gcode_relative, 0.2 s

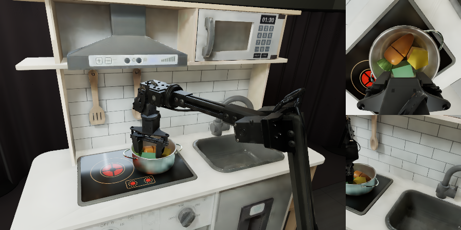R 356 135 59, 4 -1 -100, -70 -72 -2, 45. Camera -100 291 351, 83 -40 -38, -42 -91 3

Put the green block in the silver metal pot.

G91 G1 X-1.9 Y-6.3 Z34.1 A-0.1 B0.3 C-0.5 S44.6
